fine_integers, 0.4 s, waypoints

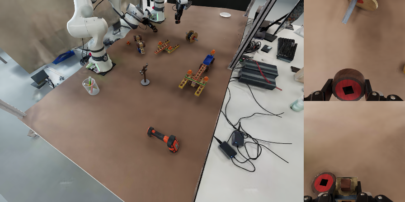R 110 196 66, 49 56 -67, 77 -64 1, 32. L 345 275 152, -1 1 -100, -3 -100 -1, 52. Camera 821 -1087 765, -29 48 -83, 87 49 -2
10966,19645,6582,-23519,-11037,-10615,3182,34506,27474,15203,-31323,437,83,5171

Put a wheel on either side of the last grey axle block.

10535,20326,6469,-23522,-10973,-10450,5,34569,27440,15207,-31376,453,77,1121
